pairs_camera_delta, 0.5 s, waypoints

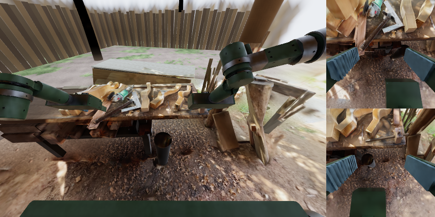R 182 -2 522, 0 23 97, 100 0 0, 86. L -337 3 516, 1 23 97, 100 0 -1, 86. Base. Head 0 40. Camera 544, 0 -77 -64

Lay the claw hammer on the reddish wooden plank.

R: position x=+0 y=+0 z=+0 rotation rx=+0.0 ry=-0.1 rz=-0.1 | L: position x=+0 y=+0 z=+0 | base forward=+24 left=+0 turn_left=+0.0 | head pan=+0.0 tilt=-0.1
